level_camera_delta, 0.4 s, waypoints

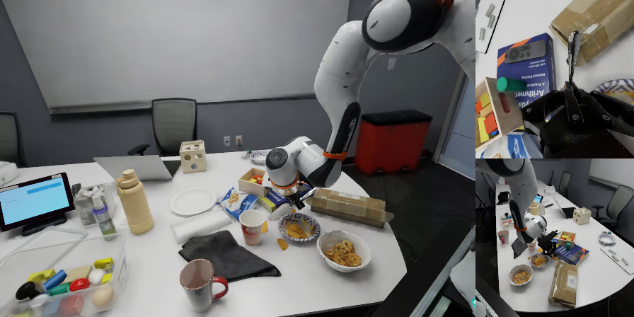R 195 572 776, 31 82 49, 38 36 -85, 7. Camera 630, -3 42 91, 100 7 0

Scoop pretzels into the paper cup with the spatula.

R497501499500500500494
